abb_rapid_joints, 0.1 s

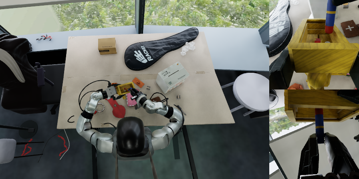R joints -48 -50 24 -41 -73 -29 50, 299 -10 198, 76 56 -32, -46 82 34, 12. L joints -42 57 -14 -13 -37 29 -49, 314 52 161, 33 -88 -35, -94 -27 -23, 62. Camera 3 -15 1039, 33 -2 -94, -6 -100 0
T_ROB_R: MoveAbsJ [-47.9,-49.9,24.2,-41.0,-72.6,-29.0,49.9], vmax, fine, tool0;
T_ROB_R: g_MoveTo 11.6;
T_ROB_L: MoveAbsJ [-41.8,57.0,-14.4,-13.4,-37.1,29.3,-49.4], vmax, fine, tool0;
T_ROB_L: g_MoveTo 62.0;

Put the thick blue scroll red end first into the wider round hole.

T_ROB_R: MoveAbsJ [-46.9,-48.1,25.4,-40.2,-75.8,-28.2,48.8], vmax, fine, tool0;
T_ROB_R: g_MoveTo 0.0;
T_ROB_L: g_MoveTo 21.2;
